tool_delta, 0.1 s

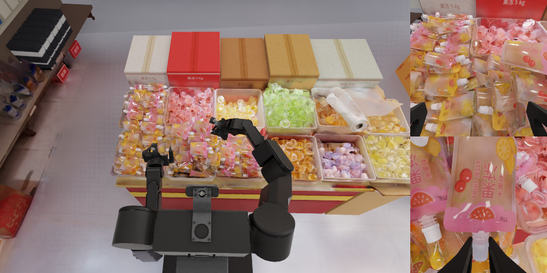R 19 1139 687, -66 71 25, 27 -9 96, 16. L -249 1083 557, 0 37 93, 100 -1 1, 99. Camera 1404, -2 87 50, 100 2 0

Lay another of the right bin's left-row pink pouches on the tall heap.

R499496504501500501484 L500500500500500500499
